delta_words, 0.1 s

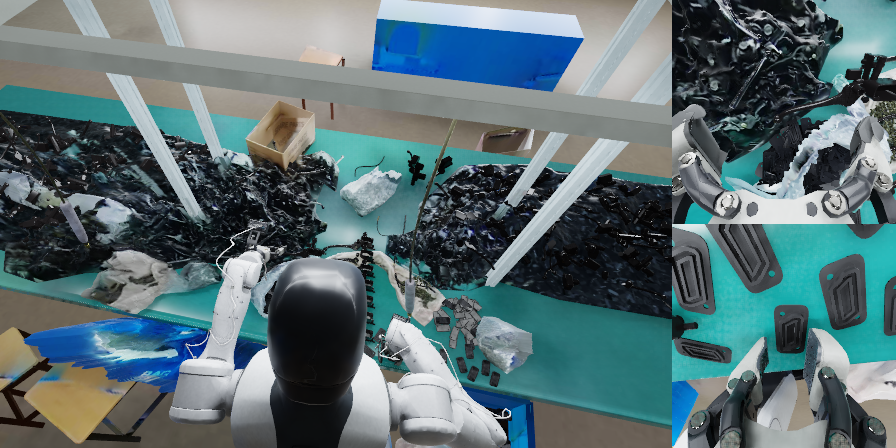R 220 1350 319, -1 100 0, 92 1 -39, 34. L -245 1138 674, 18 60 78, 98 0 -22, 120. Camera 1362, 1 83 56, 100 -1 0

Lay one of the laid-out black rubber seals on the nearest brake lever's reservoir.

R right 2 down 2 tipaway 0 close 18
